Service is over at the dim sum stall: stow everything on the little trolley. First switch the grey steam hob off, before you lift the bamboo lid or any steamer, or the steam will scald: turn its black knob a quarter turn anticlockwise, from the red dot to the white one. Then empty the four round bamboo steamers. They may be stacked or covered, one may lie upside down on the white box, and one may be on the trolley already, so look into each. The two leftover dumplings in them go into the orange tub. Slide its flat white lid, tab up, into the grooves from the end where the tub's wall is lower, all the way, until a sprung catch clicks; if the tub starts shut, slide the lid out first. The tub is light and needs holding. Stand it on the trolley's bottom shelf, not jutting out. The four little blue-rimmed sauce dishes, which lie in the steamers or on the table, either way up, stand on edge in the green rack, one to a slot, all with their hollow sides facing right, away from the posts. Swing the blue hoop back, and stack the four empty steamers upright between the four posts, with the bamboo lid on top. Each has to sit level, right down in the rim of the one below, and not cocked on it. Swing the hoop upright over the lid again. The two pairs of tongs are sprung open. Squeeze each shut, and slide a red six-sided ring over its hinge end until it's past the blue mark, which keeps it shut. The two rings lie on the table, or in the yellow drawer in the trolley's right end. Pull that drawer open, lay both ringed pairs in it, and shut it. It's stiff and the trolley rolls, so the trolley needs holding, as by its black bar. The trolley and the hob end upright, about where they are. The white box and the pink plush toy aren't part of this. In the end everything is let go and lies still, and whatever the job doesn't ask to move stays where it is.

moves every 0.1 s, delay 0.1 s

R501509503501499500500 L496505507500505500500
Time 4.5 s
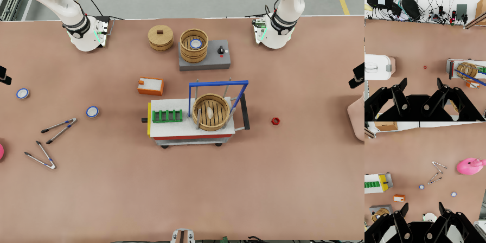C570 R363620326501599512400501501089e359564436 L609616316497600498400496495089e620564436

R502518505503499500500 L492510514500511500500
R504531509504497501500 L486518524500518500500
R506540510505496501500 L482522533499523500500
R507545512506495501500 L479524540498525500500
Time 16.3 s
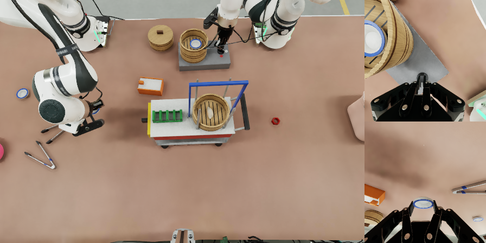C570 R389710348489590542408507461060e367577412 L543719433501600499556500583013e609562458

R535466498491491483490 L500499501501456502490
R532469498492492484490 L500499501501461502490
R532467498491492484490 L500499501500465501490
R534465497491491483490 L500499501500467501490
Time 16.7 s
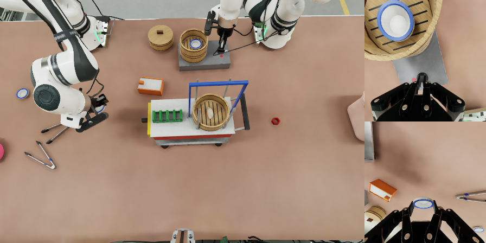C570 R399702346497594534413514452060e367573418 L543719433501600500520500598013e609562459

R531467498492492484490 L500499501500471501490
R532466498491491484490 L500499502500480502490
R533464497491491484490 L500499502500488502490
R531467497491491485490 L500499502500493502490
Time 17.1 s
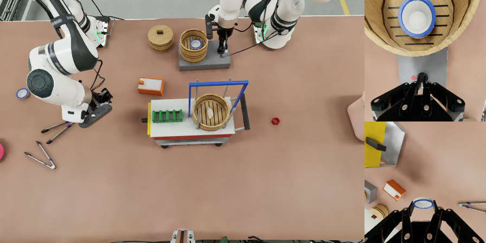C570 R408694343506596526420520444060e367570424 L543719433502600500497500600013e609562459

R532465497491491484490 L500499502500494502490
R534465497490490484490 L500499502500495502490
R528470498492492486490 L500499502500495502490
R529470498491491485490 L500499502500496502490
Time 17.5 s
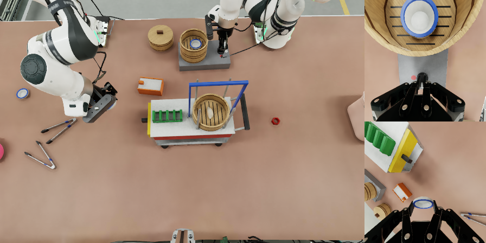C570 R418685341515597519428524435060e367568429 L542719433501600500494500600013e609562459

R532469497490491484490 L500499501500497501490
R536469496489489483490
R539469495488489482490 L501499498
R541470495488489482490 L501499498
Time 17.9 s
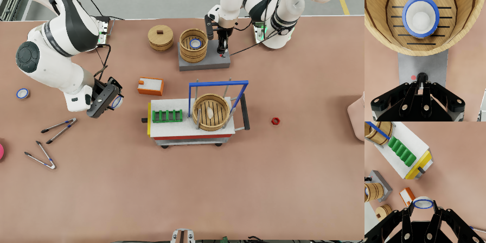C570 R428678339527596513438527426060e367566432 L542719434501600501492499600013e609562460

R542472495487489482490 L501499498
R543475494487488482490 L501499498
R544477494486488482490 L501499498
R545479493486488482490 L501499498
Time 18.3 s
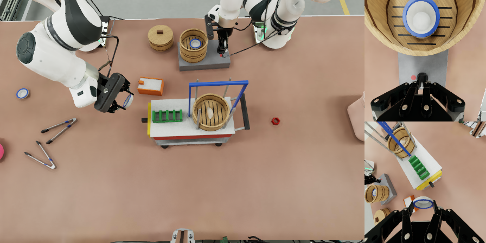C570 R441672336541591506452527416060e368566434 L542719434500600501491499600013e609562460

R545481492486488482490 L501499498
R546484491487488482490 L501499498
R547487488487488482490 L501499498
R549490485487488482490 L501499498
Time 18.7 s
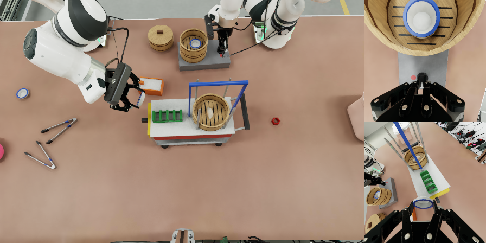C570 R455667335554584501467522408060e369566434 L542719434500600501491499600013e609562460

R551492482487487482490 L501499498
R553492479488487482490 L501499498
R554492476488487481490 L501499498
R555492474488487481490 L501499498
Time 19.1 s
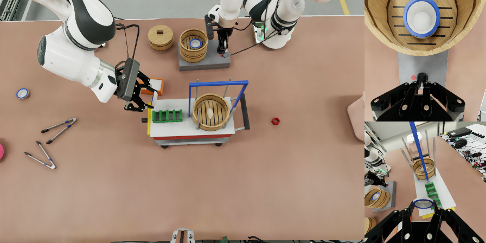C570 R468666334566575500483514402060e371568429 L542719434500600501491499600013e609562460

R552492474489488482490 L501499498
R541492476491492485490 L501499498
R535496478493494487490 L501499498
R529498480493495488490 L501499498
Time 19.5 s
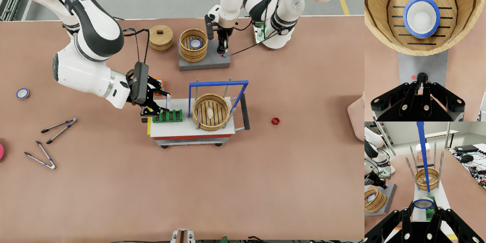C570 R480667331575567503497507400060e373573421 L542719434500600501491499600013e609562460

R526499482494496489490 L501499498
R524499483494497490490 L501499499
R519497484496499491490 L501499499
R514497485497500493490
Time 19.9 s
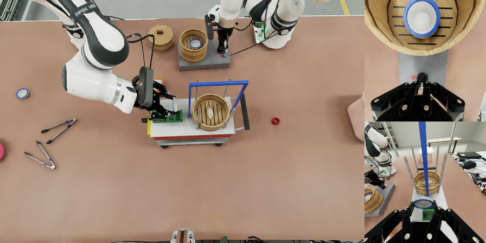C570 R486669329578562504503503400060e375576415 L542719434500600501491499600013e609562460

R511497486497501494490
R509498487497501494490
R509499488497501494490
R508500489498502494490
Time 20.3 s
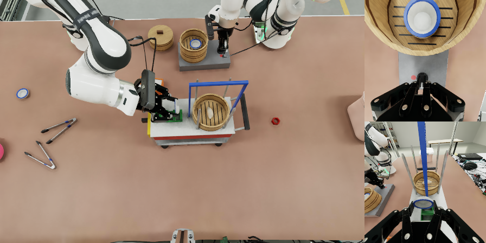C570 R487672329579561505504502400060e375578413 L542719433500600501491499600013e609562460

R508499488498502495490
R507496488498502495490
R507493488498502495490
R507491488498502495490
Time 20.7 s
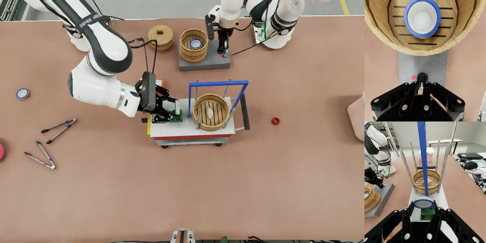C570 R487674329579561505504502400060e375579412 L543719433500600500490500600013e609562460

R507491488498502495490
R507491488498502495490
R506493490498501496490
R504496493499500497490
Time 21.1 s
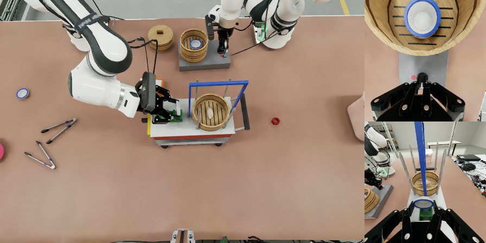C570 R488672327580559503503501400060e376579412 L543719433500600500491500600013e609562460

R502498496
hold
hold
R499499501
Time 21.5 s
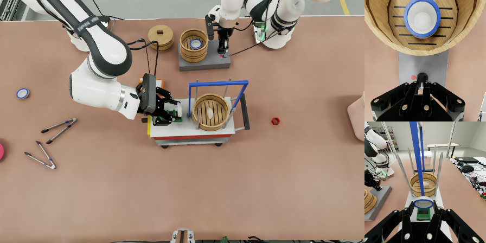C570 R489672325582558503503500400060e376580410 L543719433500600500491500600013e609562460

R499499502
R499499502
R499499502
R499500502
R499500502
R499500502
R499500502
R499500502 L500501500500500500521
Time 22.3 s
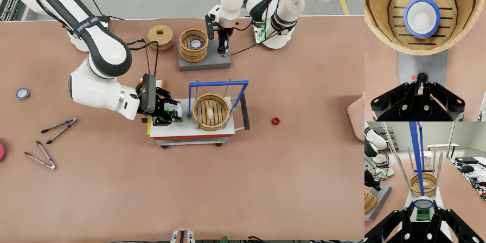C570 R489672325582557503503500400060e375580410 L542718433500600500491500600013e610562460

R499500502 L500501500500500500521
R498500502 L500501500500500500521
R498500501 L501502502500500500512
R498500501 L504507505
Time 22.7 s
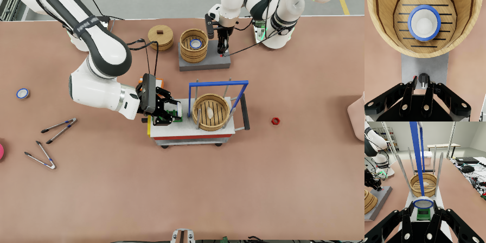C570 R489672326582557503503501400060e375580410 L541716432499600498491501600034e611562462

R498500501 L505510507
L505511506
L503510506
L500508505
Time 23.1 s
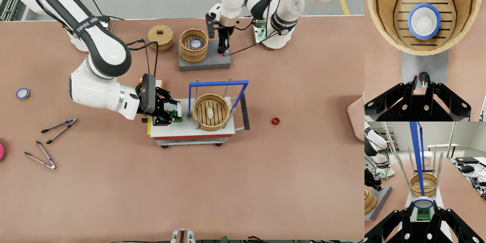C570 R489672325582557503503501400060e375580410 L543717432500600498491502600034e611562462

L498506503
L496503501
R498504502 L496492500
R497507503500500501490 L496481499
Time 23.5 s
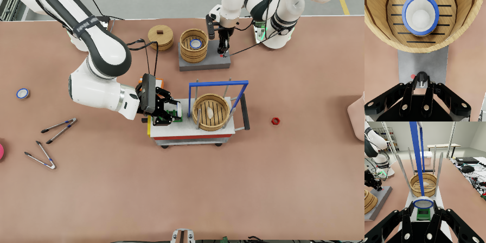C570 R489672326582557503503501400060e375580410 L543719434500600500492500600034e610562461

R497509502 L493465500
R498510501 L491452501
R499509500 L490446501
R499509499 L487443504
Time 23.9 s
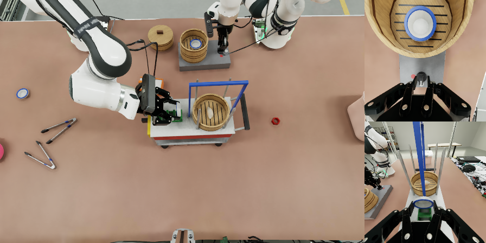C570 R488674327581558504504501400060e375580410 L541713434501600501491499600034e614562464

R500509497 L484444507
R500510497 L481445510
R501509496 L486459509
R500510495 L481463512501497501500
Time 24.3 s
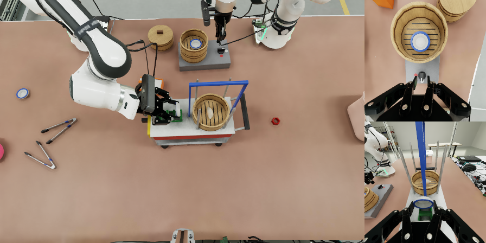C570 R488675327581558504505501400060e375580410 L536700435501600498493502600034e623563473

R500512495 L476465515502496501500
R500512494 L480472514502497500500
R500514494 L474473516501498500506
R500515494 L471476518501498500506
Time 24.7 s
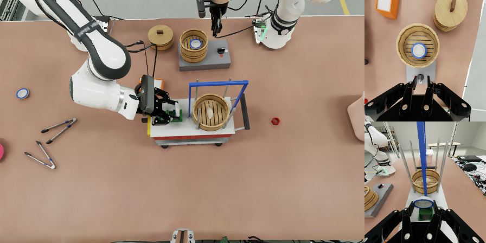C570 R487676328581558504505501400060e375580410 L530692438500600499491501600034e625563474

R500516494 L464479519501498500505
R501517494 L460482519
R501514494 L456487518
R501511494 L455492516502498498500
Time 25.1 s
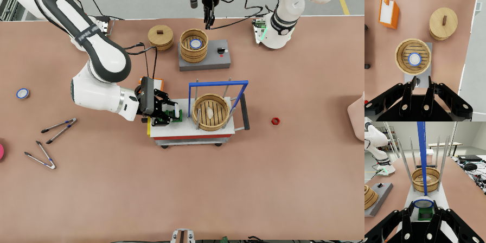C570 R487679328581558505505501400060e375581409 L520686443498600497491502600040e623563473

R501509493 L453497514502498497500
R502507493 L452500513503497497500
R502507493 L452503513503498497500
R502506494 L451504513503498498500
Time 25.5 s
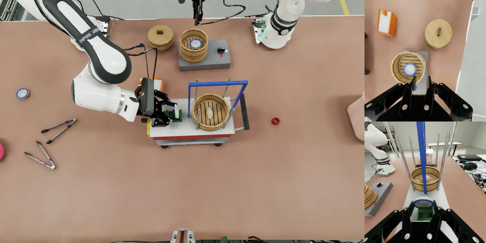C570 R486680327581558504504501400060e375581408 L507686448498600497490503599040e613562466

R503504496 L451507513503498498500
R504502497 L451508513503498498500
R504501498 L451510512503498499500
R504501499 L452511512503498499500
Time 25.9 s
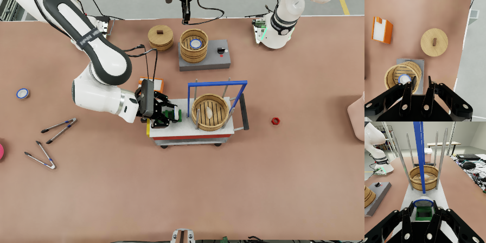C570 R486681326581558503503501400060e375582408 L494689452499600497489502599040e600564455

R503500499 L452512512503498498500
R502500499 L453513513502498498500
L453513513501498498500
L456513510501498498500
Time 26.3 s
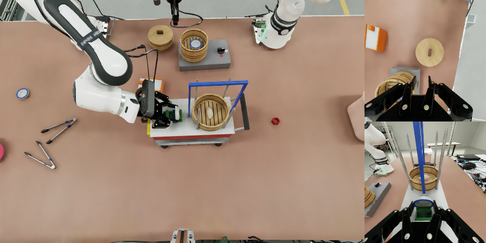C570 R487681326581558503503501400060e375582407 L481693457498600499489500599040e587569445

L466509506
L471506503
L475503500
L477501499498498498500
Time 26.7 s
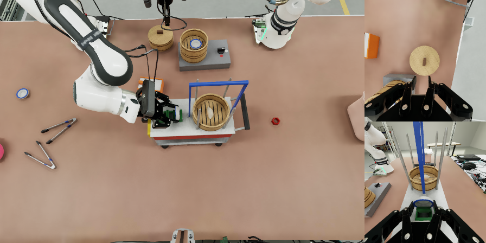C570 R487681326582558503503501400060e375583407 L471698461499600502488498599040e577576440

L479500499498498498500
L483499498
L485498497
L487498496
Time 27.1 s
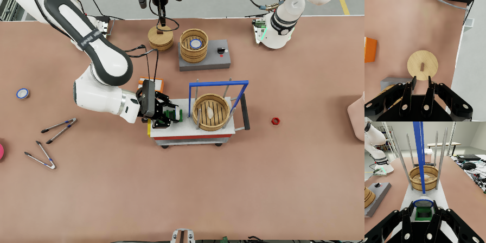C570 R487681326582558503503501400060e375583407 L466700462499600502488498599040e572580439

L488498496
L488498496
L488498497
L490497496
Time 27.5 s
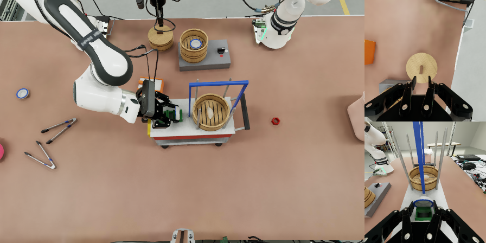C570 R487681326582558503503501400060e375583407 L464701463499600502488498599040e570582438

L493496495
L495495494
L497494493
L497493493
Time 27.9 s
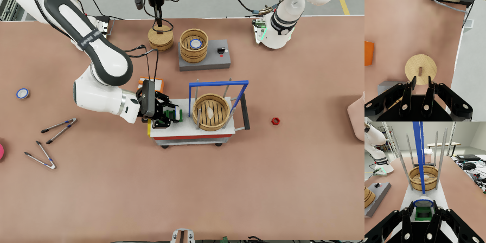C570 R487681326582558503503501400060e375583407 L462702463499600502488498599040e568583438

L497493493
L497494495
L498496497
hold
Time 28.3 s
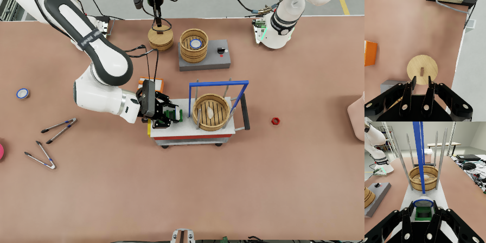C570 R487681326582558503503501400060e375583407 L461700462500600500487500599040e568583438

hold
hold
hold
R499501500500500501514
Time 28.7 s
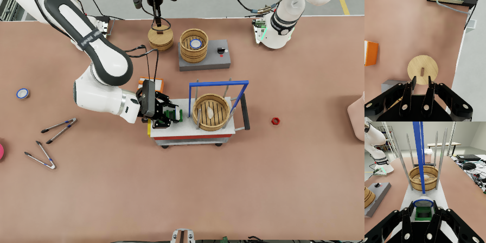C570 R487681326582558503503501400060e375583407 L461700462500600500487500599040e568583439

R499501500500500501514
R499501500500500501514
R500500501500500501510
R504498504
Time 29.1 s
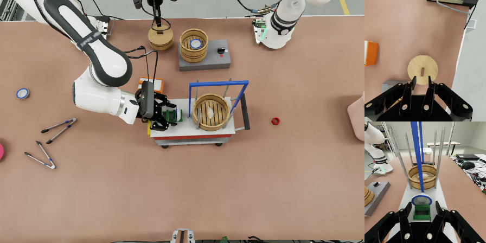C570 R486682325581559502503500400074e375583407 L461700462500600500487500599040e568583439

R506497506
R506497506
R504498504
R501498502
